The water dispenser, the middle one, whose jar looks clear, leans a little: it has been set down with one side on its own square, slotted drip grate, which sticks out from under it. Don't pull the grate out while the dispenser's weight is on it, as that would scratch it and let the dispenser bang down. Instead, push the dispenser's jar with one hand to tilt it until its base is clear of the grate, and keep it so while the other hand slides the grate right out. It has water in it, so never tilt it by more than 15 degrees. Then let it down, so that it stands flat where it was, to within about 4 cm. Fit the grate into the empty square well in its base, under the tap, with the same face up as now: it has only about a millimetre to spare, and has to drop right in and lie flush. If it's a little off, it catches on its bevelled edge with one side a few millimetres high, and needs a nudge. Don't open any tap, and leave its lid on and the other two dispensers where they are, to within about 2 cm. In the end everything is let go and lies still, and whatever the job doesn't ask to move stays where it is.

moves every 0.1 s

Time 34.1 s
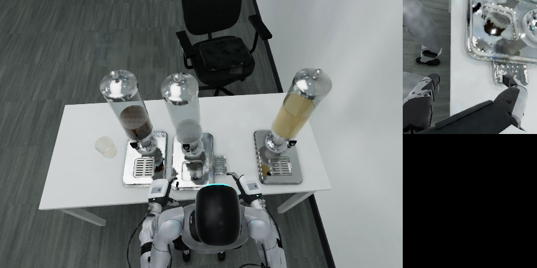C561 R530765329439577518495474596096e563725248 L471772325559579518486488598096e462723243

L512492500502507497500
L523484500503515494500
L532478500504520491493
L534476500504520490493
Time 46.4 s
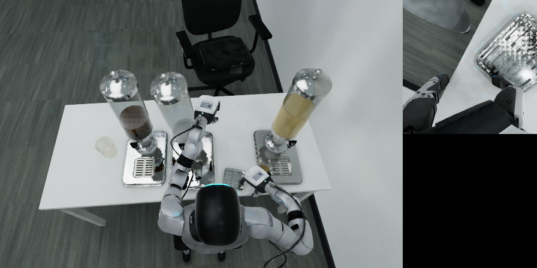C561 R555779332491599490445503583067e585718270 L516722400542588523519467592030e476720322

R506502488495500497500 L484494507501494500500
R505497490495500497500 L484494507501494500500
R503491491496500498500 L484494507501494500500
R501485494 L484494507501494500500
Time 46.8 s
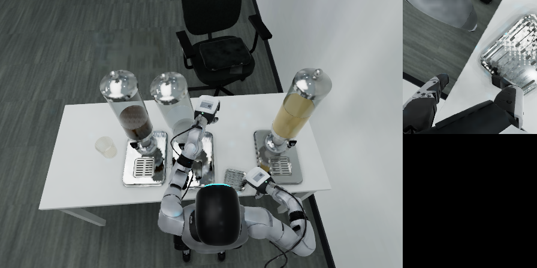C561 R557778330495599486444509582067e586716269 L516722400542588523519467592030e476720322

R499488497 L484494507501494500500
R499494499 L484494507501494500500
L484494508501494500500
R501501497 L484494507501494500500
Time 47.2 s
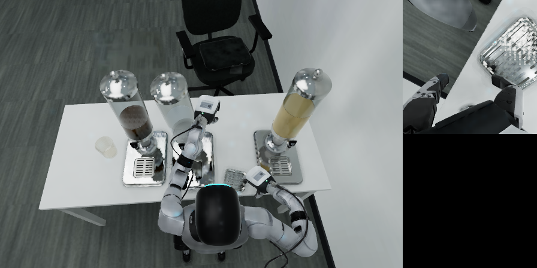C561 R557775330495599487444508582067e586714269 L516722400542588523519467592030e476720322

R501501497 L484494507500494500500
R500501497 L484494508501494500500
R500502497 L484494508501494500500
R500502497 L484494507501494500500
R501502497 L484494507501494500500
R501502497 L484494507501494500500
R500502497 L484494507500494500500
R500502497 L484494508501494500500
R501502497 L484494507501494500500
R501502497 L493496510502492500500
R500502497 L501499512502490500500
R500502497 L505502514503488501500
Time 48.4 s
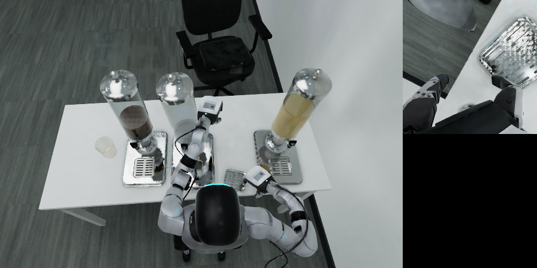C561 R557775330495599487444508582067e586714269 L520724400543587523517467593030e479720322

R500502497 L503500514504488501500
R500502497 L499496515505488501500
R500502497 L496493515506488502500
R500501497 L495491515506488502500
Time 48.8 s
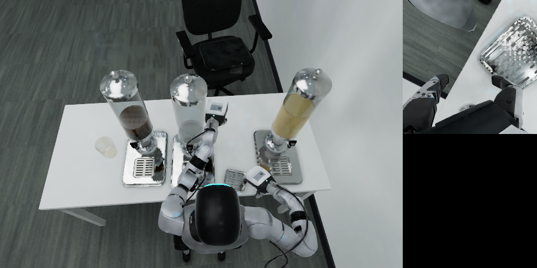C561 R557775330495599487444508582067e586714269 L525727402541587527509466594030e485720322

R500501497 L501491511505492502500
R500501498 L507490506504496502500
L513486503505499502500
L515483500506501502500
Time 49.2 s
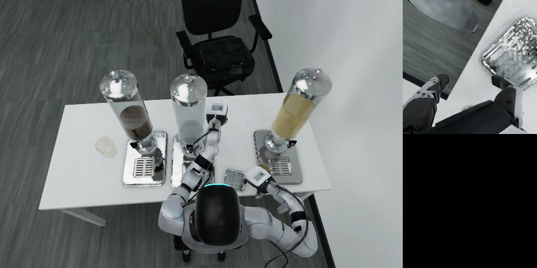C561 R557775329495599486444508583067e586714269 L527729403540587528504468595030e489718321

L515482499507502503500
R501500500499500500495 L514482496507503503500
R500500500499500500495 L513482495506503503500
R500500500500500500491 L514482492506504503500
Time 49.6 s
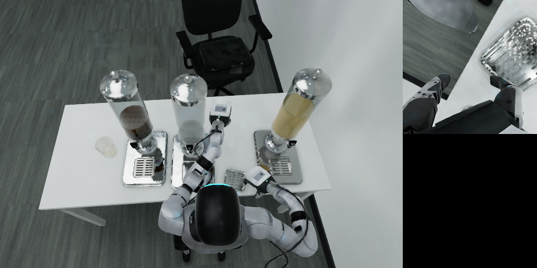C561 R557775329494599486444509583059e586714269 L530729402541587528506467594030e490719321

R501501500500501500493 L513483490506504502500
R501501500500500500489 L511483485506506502500
R501500500500500500492 L510483481506507502500
R501500500500500500487 L510482472506511502500
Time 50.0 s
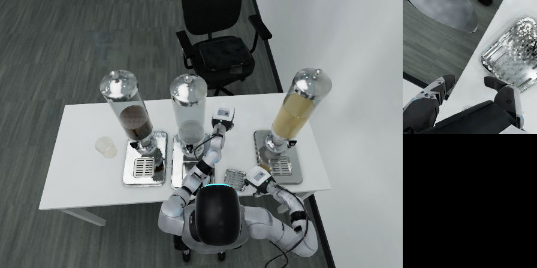C561 R557775329494599486444509583040e586714269 L533729395543587525513467594030e489722319

R500500500500500500490 L507481467506512502500
R500500500500500500489 L507484462506514501500
R500500500500500500493 L508486460506514500500
R500500500500500500493 L508492460505514498500
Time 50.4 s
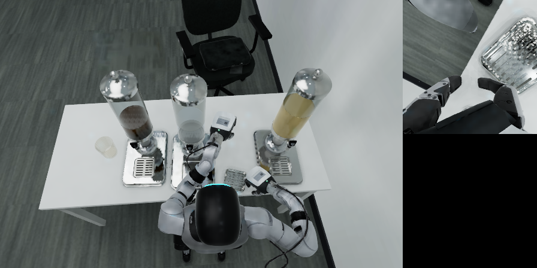C561 R557775329494599486444509583023e586714269 L534730382547586519525466591030e483730314

L508498461504514497500
L508497471503512497500
L507500472503511496500
R500500501501500501500 L506506471502511495500
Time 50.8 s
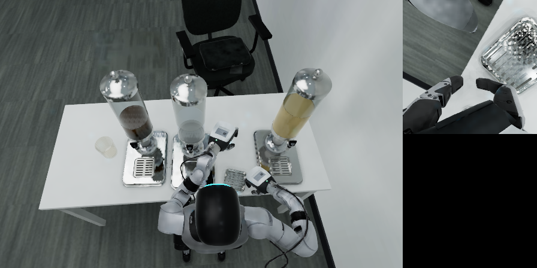C561 R557775329494599486444509583019e586714269 L535734371552584511535467588030e478735307

L505503477502508497500
R500500502502500502500 L505503479501507496494
R501501503503501502500 L503510478499507496494
R502501503 L502509482499506496500
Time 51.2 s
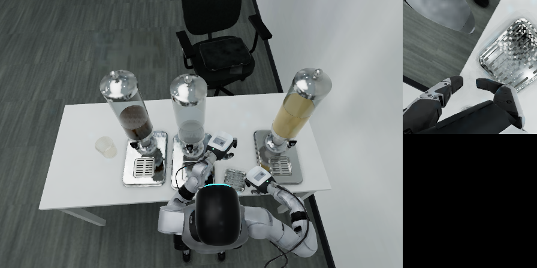C561 R556775330492599488445506583019e586715268 L534741362557582503540470587025e473740299

R501501505504500502500 L502510483499506496496
R501501506505500503500 L501515482498507496495
R501501505505500503500 L500513485498506497500
R501501506505500504500 L499512488503506499500
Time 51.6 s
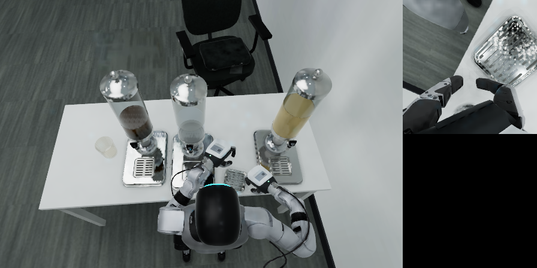C561 R556775332487599493445499584019e585716268 L533748356559580495544473586020e469741293

R500501508507500506500 L495519490506506500500
R500502510509500507500 L491526489512507504500
R500502510509501507500 L491524489517508507500
R500502509509500507500 L492522491521508510500
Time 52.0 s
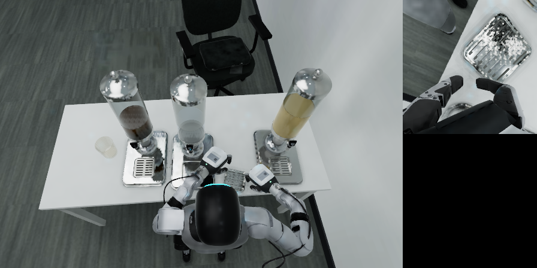C561 R556775336478598504447485583019e584719270 L529759351554584501551466579020e462741286

R500501509509500508500 L491520495522507511500
R500502510510500509500 L493522497520506509500
R499503510510501509500 L495521498516505507500e498500491
R499503507507500506500 L498514500511504505500
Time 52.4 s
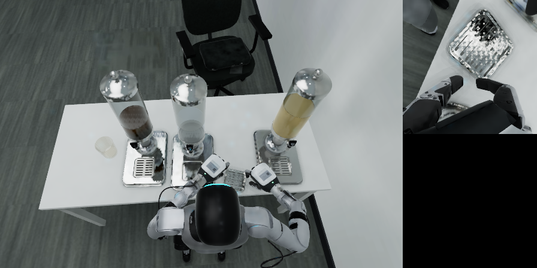C561 R555775341468593516450469581019e583723272 L525769349545588513560459568020e458740281

R499502506507500506500 L500511502507502503500
R499502507507500506500 L501509504504501501500
R499503507507500507500 L502510503
R499503504505500505500 L503507502
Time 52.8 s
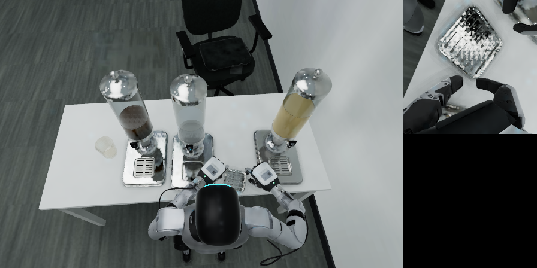C561 R555774344461589525454458578019e582725275 L525774348544589515562458567020e459740281

R499503500 L504503503
R499502498 L504502503503501499500
L504502504503501499500
L505502504503501500500
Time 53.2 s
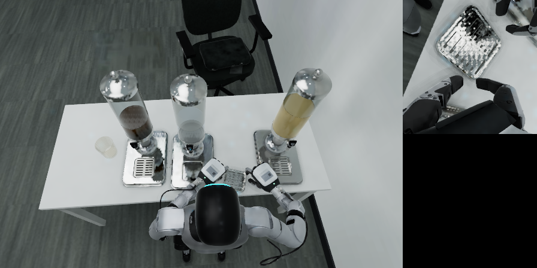C561 R555775344460588526454456577019e581726276 L525777348544589515562458567020e460741281

R499501499 L505503504
L504500503
L504497503
L504494504
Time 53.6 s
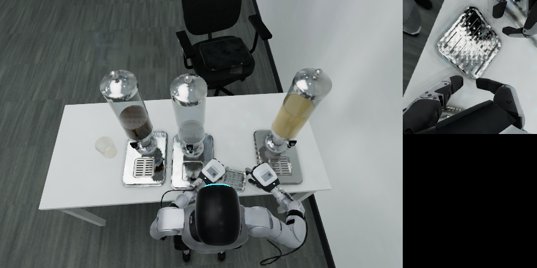C561 R554775344460588526454456577019e581726276 L525779348543589515562458567019e461741282

L504494504
L504494503
L503494503
L504494503
L504494503
L503494503
L504494503
L504494503
L503494503
L504494503
R499505499 L506496503503503499500
R498509499 L508498504504505499500
R499512499 L509501503503505500500
R500513499 L508502502502504500500
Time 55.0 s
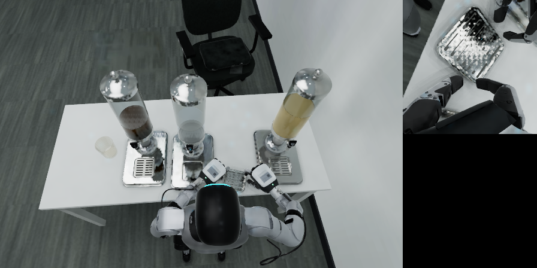C561 R554778344459587526454455577019e580727277 L526780349544589515564457564019e461741283

R500513499 L506503502502503500500
R500512499 L505504502503502500500
R500509499 L505503502
R500507499 L504503502
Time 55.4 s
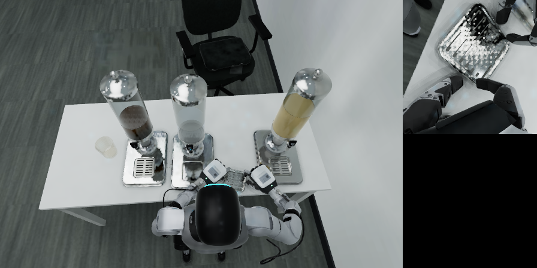C561 R553781344459587526454456577019e579728279 L528781349546587517564455562019e462741284

R497504499 L506503501
R494502500 L508503499
R492500501 L509503498
R491500502 L510503497
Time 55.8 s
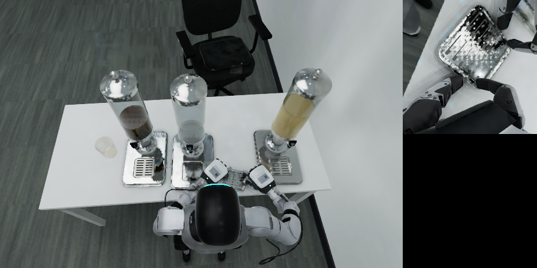C561 R552782344460588526454456577019e579729279 L529781350545587518563454562019e463742285

R492500502 L510503497
R491500501 L510502496
R491500500 L510502494499503501500
R491500499 L510502494499503501500
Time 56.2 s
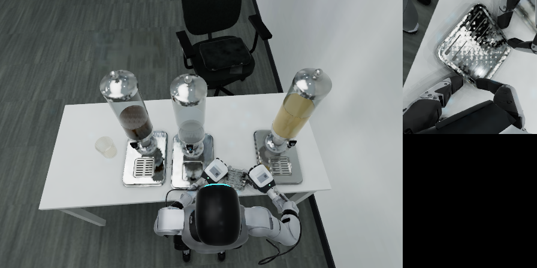C561 R552782345462588528454456577019e578729278 L529781351545587520562454563019e464742285

R491498498 L510500493499504501500
R491497498 L510498493499504501500
R491492498 L510491492499504501500
R491487498499498503500 L510484492499504500500
